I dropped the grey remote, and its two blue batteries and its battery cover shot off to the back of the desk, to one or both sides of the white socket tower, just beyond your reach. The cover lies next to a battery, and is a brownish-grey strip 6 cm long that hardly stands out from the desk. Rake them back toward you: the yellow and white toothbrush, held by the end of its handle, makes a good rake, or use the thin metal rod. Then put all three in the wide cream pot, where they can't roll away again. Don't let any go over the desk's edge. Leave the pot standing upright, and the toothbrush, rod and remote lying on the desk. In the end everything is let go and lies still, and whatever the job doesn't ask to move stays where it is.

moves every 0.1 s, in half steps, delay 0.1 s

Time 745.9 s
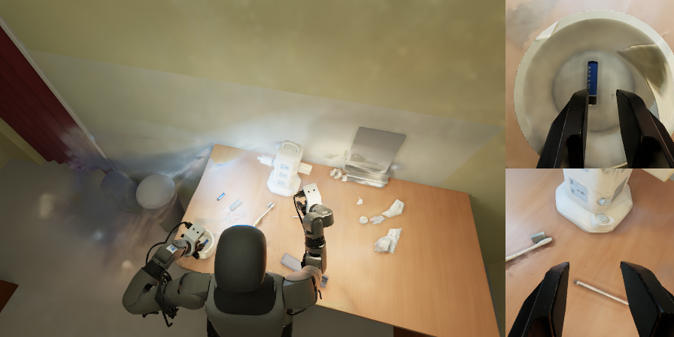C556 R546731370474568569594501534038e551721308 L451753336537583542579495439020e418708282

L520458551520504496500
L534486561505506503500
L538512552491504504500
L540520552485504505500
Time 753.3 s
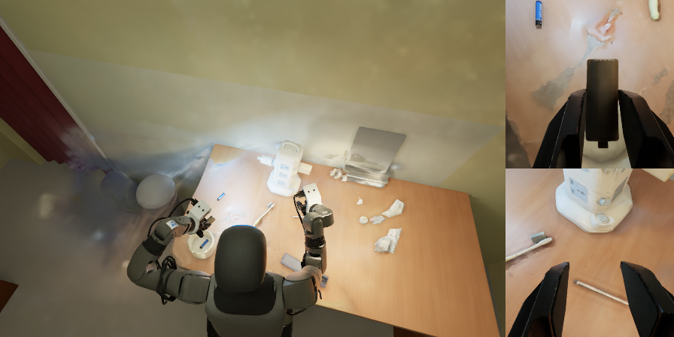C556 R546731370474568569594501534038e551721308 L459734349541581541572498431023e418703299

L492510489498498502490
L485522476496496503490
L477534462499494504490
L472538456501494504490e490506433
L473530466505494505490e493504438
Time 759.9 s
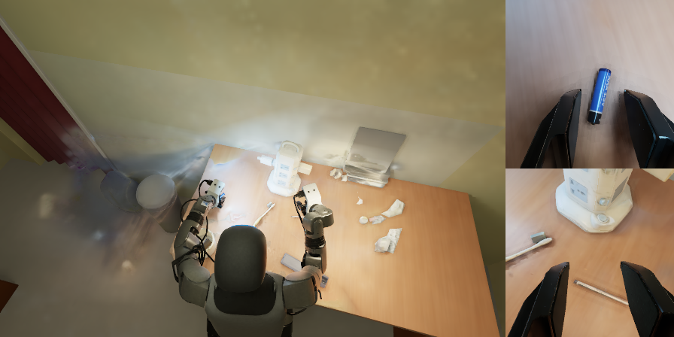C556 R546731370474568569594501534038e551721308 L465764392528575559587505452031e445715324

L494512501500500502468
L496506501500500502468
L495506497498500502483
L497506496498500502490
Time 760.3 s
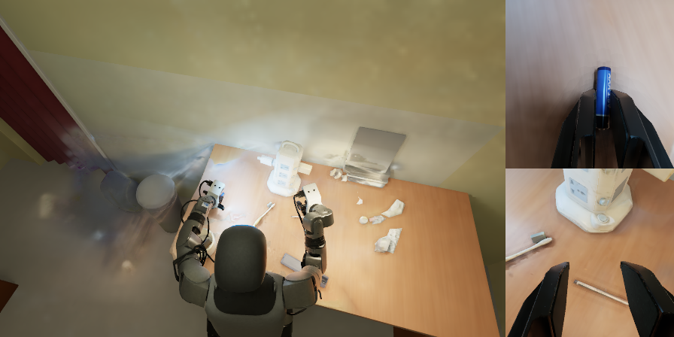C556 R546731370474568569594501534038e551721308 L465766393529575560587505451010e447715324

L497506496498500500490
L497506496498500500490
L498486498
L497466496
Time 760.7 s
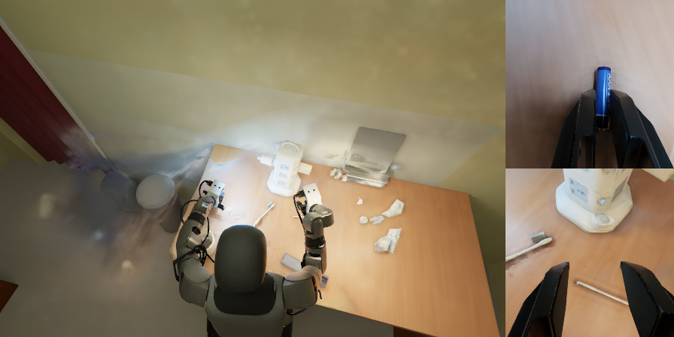C556 R546731370474568569594501534038e551721308 L465766393528575560587506451010e446715324

L499458486
L506458477
L501454449502500491490
L497440427502500489490
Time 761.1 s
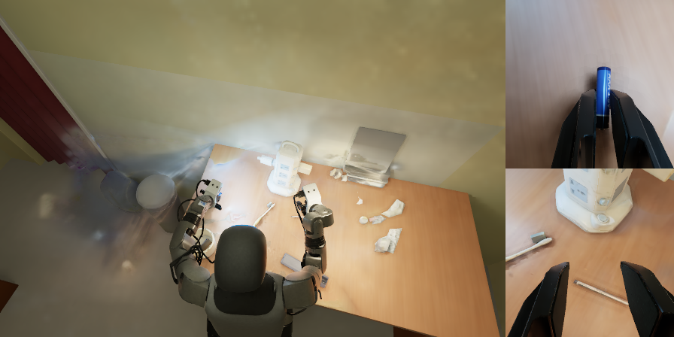C556 R546731370474568569594501534038e551721308 L462761389526576559587507452010e440715321

L498422413504502487490
L501412408505504485490
L497412405506504487490
L495410405508504486491
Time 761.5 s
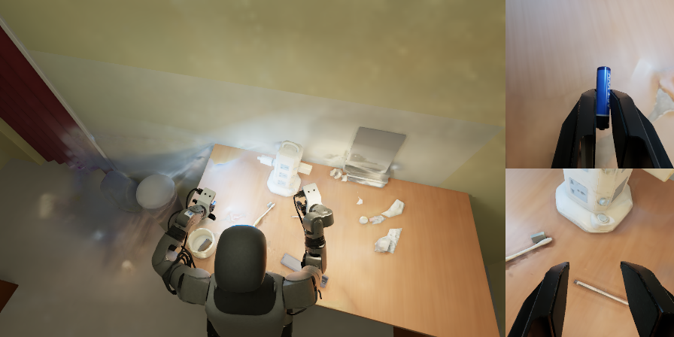C556 R546731370474568569594501534038e551721308 L458751373528576559588504453010e429715309

L493412408508504486491e465496433
L490414410506502489491e470492434
L490430435506502491491
L491448451505502493491
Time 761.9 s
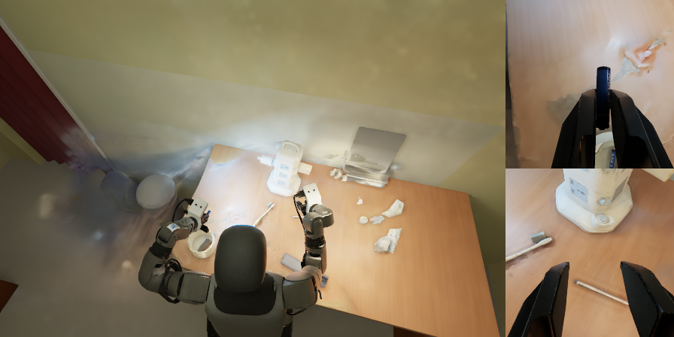C556 R546731370474568569594501534038e551721308 L456738357533573560588500452010e422714298

L496470476503500495491
L498484488
L499494496
L500496498
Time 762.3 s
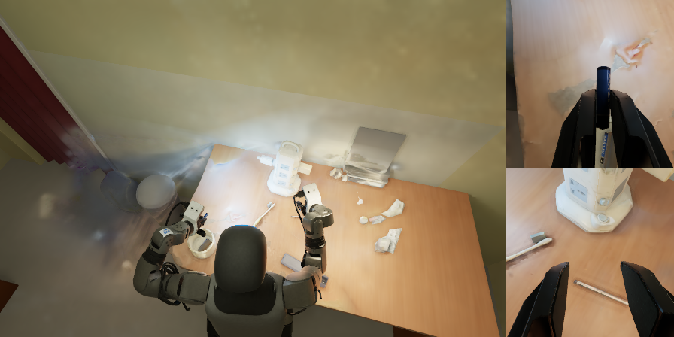C556 R546731370474568569594501534038e551721308 L455733353534571562588499452010e420712294

hold
hold
hold
hold
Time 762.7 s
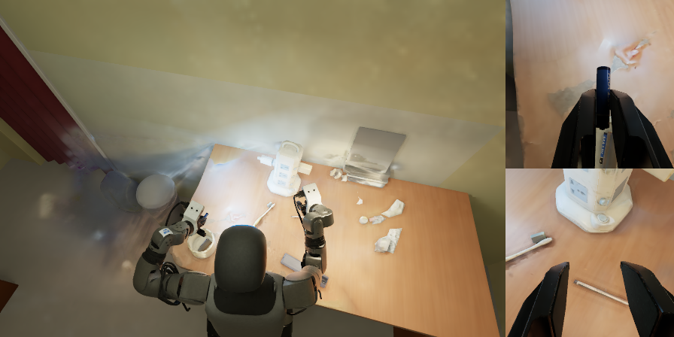C556 R546731370474568569594501534038e551721308 L455733353535571562588499452010e420712294

hold
hold
L493512485494504503491
L491520471491510506491
L483534454486516511491
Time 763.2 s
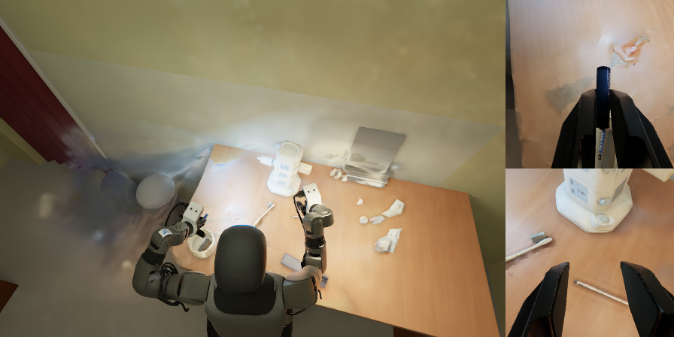C556 R546731370474568569594501534038e551721308 L455734351536572559587497451010e419711292

L480540445484520515491e484472456
L481536453486518515491e485466460
L491542471490512512491
L497552484492508510491
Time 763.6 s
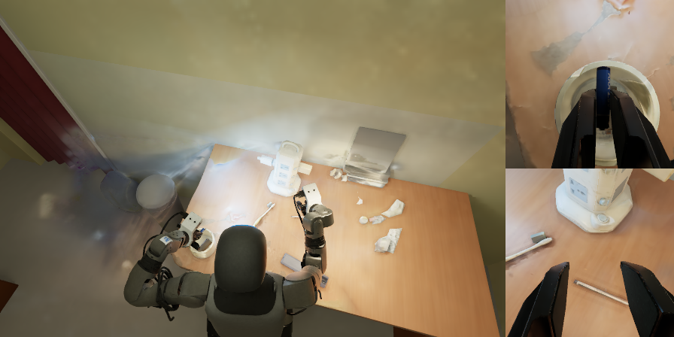C556 R546731370474568569594501534038e551721308 L451742342535581546582497443010e417708286

L497574486482504515491
L499582492477504518491
L497570496479500516491
L494562489480500514491
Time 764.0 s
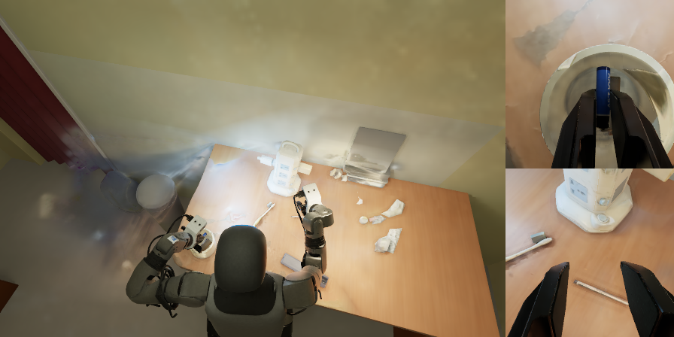C556 R546731370474568569594501534038e551721308 L452752341530587538580498440010e418709289

L496538489487500508514
L497518496495500505509
L500506498498500502505
hold
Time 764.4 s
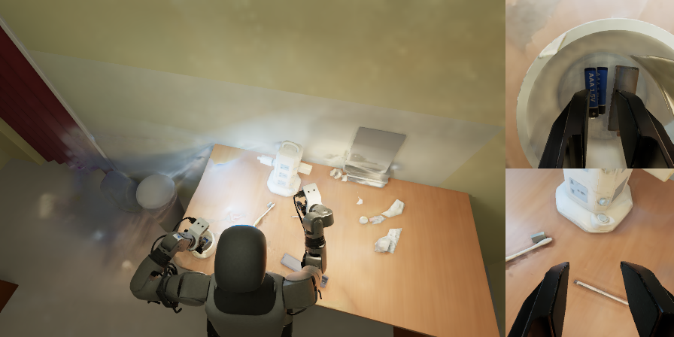C556 R546731370474568569594501534038e551721308 L451758339527591532581497441018e419711291

hold
hold
hold
L500484502506502499500
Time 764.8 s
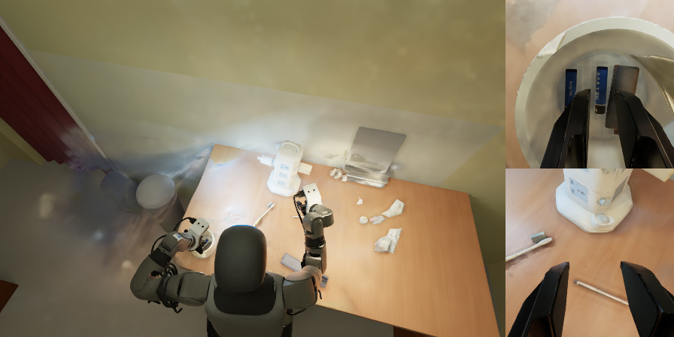C556 R546731370474568569594501534038e551721308 L451758339526591531581497441017e419711291

L500470502509500494500
L502436502520500486500
L507410503527502479500
L515390518536502475514
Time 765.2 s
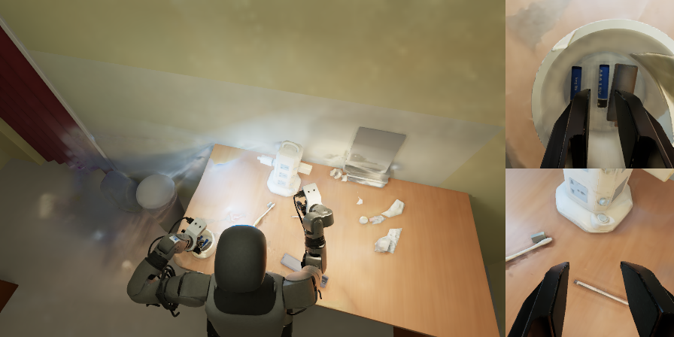C556 R546731370474568569594501534038e551721308 L450753338529588537581498442017e418709288

L525380534542502472514
L525402534534502475516
L521428525525502481509
L513462514512500490505
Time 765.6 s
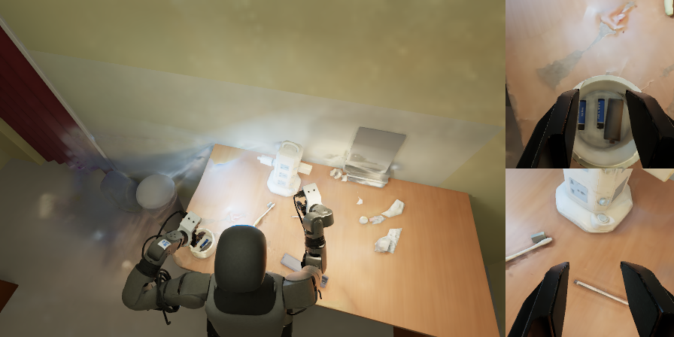C556 R546731370474568569594501534038e551721308 L453736343540574554581500441036e417707284

L509482504505500493500
L504496499
hold
hold
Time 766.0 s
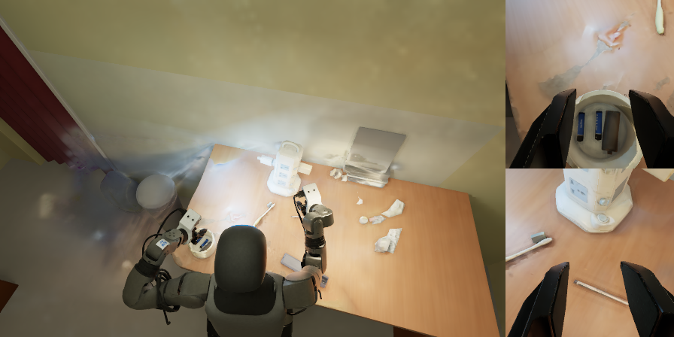C556 R546731370474568569594501534038e551721308 L454732345543571556580499441039e417707284

hold
hold
hold
hold
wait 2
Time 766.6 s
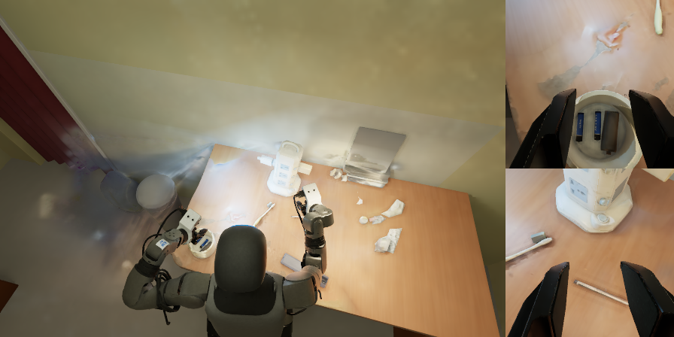C556 R546731370474568569594501534038e551721308 L454732344543570556580498440039e417707284

hold
hold
hold
hold
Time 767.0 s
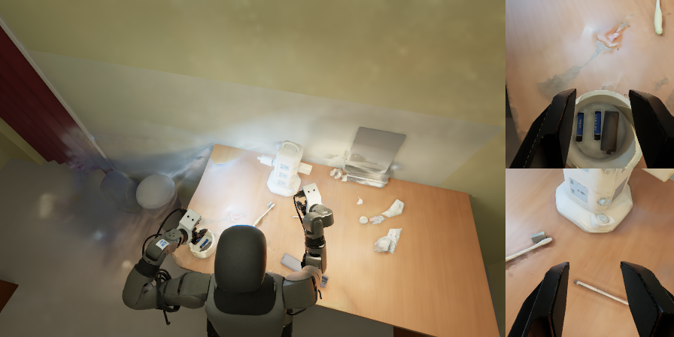C556 R546731370474568569594501534038e551721308 L454732344543570556580498440039e417707284

hold
hold
hold
hold
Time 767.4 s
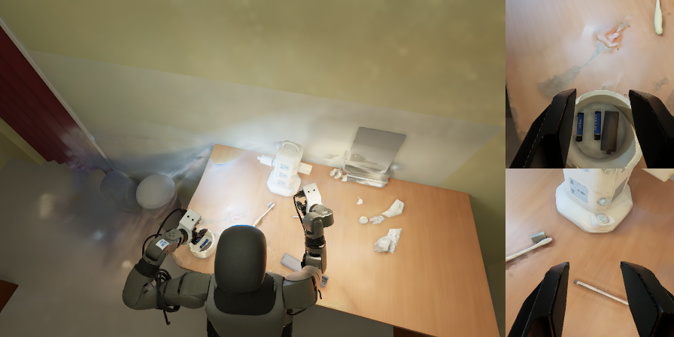C556 R546731370474568569594501534038e551721308 L454732344543570556580498440039e417707284

done
